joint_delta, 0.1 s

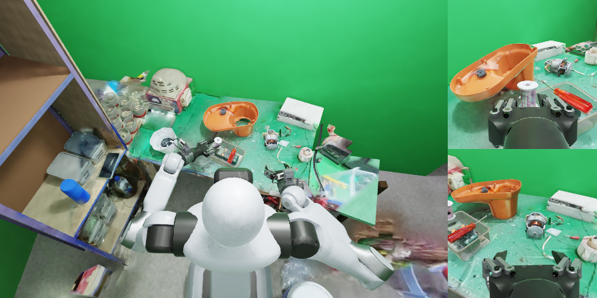R joints -82 36 17 136 62 -31 38, 426 -225 133, 82 8 -57, 12 -99 4, 90. L joints 52 -60 -14 -97 -14 24 34, 570 71 109, 62 -68 -39, -76 -65 -6, 39. Camera -199 14 1310, 52 1 -85, 1 -100 -1

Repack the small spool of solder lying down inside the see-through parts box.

R500502501500499498499500 L423552533541514505590461
